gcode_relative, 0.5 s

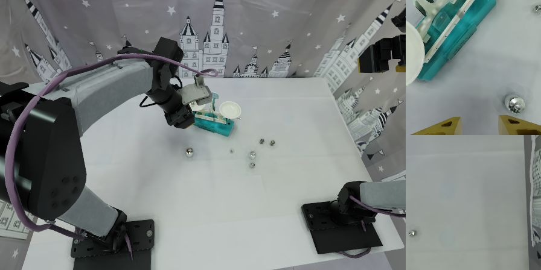R 272 -359 313, 46 -2 -89, -3 -100 0, 94. L 286 105 130, 10 -43 -90, -96 -28 3, 24. Camera -73 127 626, 51 -11 -85, -11 -99 6

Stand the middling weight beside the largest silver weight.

T2 G91 G1 X60.0 Y-23.5 Z0.4 A0.8 B-0.3 C24.3 S23.4
